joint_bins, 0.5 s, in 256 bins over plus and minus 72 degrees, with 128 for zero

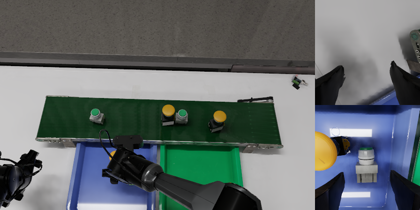R joints 60 119 -82 -9 57 63, 234 51 48, 15 -3 -99, 4 -100 3, 66. L joints 11 70 -29 6 37 -61, 214 334 93, 29 13 -95, 89 -41 21, 67. Camera 17 -7 871, 48 -1 -88, 1 -100 2

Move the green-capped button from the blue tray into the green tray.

127 132 130 128 122 128 158 128 128 128 128 128 128 168
